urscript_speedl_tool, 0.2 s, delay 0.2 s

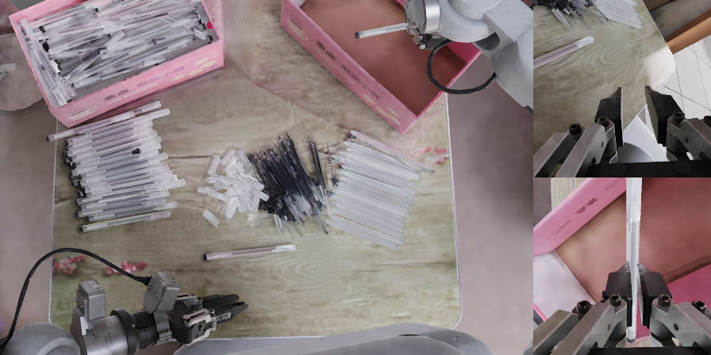R 217 1047 405, -5 97 24, 19 25 -95, 9. L -45 1106 -14, 84 50 22, 55 -71 -45, 19. Camera 1204, 0 99 16, 100 0 0

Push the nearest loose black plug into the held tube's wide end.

speedl(in_tool([-0.008, 0.058, 0.228, -0.22, -0.02, -0.05]), a=5) # right
rq_move(255) # right
speedl(in_tool([0.000, 0.000, 0.000, 0.00, 0.00, 0.00]), a=5) # left
rq_move(204) # left
